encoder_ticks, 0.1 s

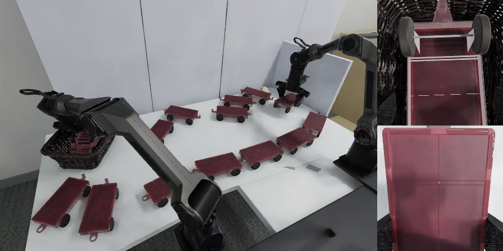R joints -9 117 -82 -8 55 72, 399 -396 66, 4 -11 -99, -98 -22 -2, 74. L joints 33 144 -126 -29 62 69, 520 542 79, 46 -19 -87, -39 -92 0, 92. Camera -229 435 569, 74 -33 -58, -41 -91 0
1944,3377,1113,1958,2678,2864,74,2429,3684,612,1716,2751,2837,92

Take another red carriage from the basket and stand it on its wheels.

1942,3396,1121,1945,2651,2886,62,2429,3684,612,1716,2751,2837,92
